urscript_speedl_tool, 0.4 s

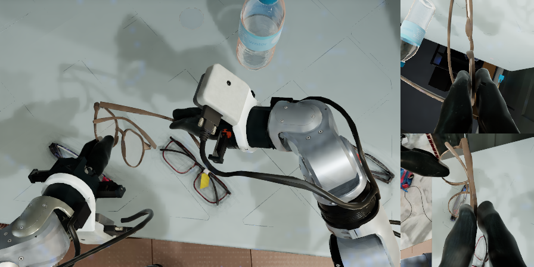R -26 634 208, -87 44 21, 30 14 94, 2. L -127 661 183, 25 57 78, -93 35 4, 3. Camera 847, 0 96 29, 100 0 0

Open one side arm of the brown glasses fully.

speedl(in_tool([0.082, -0.013, -0.021, -0.25, -0.46, -0.20]), a=5) # right
rq_move(255) # right
speedl(in_tool([-0.039, 0.030, -0.007, -0.36, -0.23, 0.56]), a=5) # left
rq_move(255) # left
